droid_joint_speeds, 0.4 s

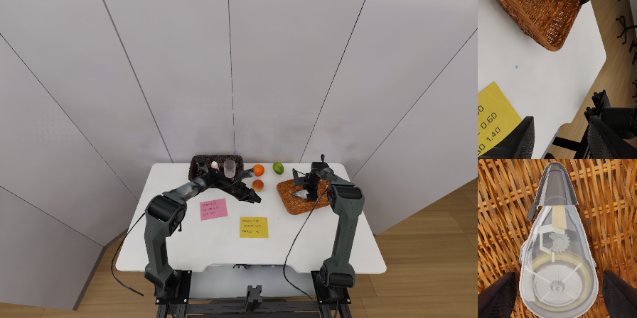R joints -4 126 -88 -2 55 -90, 413 -333 33, -3 0 -100, 100 -1 -3, 66. L joints -27 113 -74 -66 60 39, 292 -39 194, -15 -80 -57, -40 -48 78, 42. Camera -123 22 972, 64 1 -77, 1 -100 -1

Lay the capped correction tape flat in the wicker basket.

[0.06, -0.21, -0.16, 0.00, 0.36, 0.05, 0.33, 0.00, 0.00, 0.00, 0.00, 0.00, 0.00, 0.58]
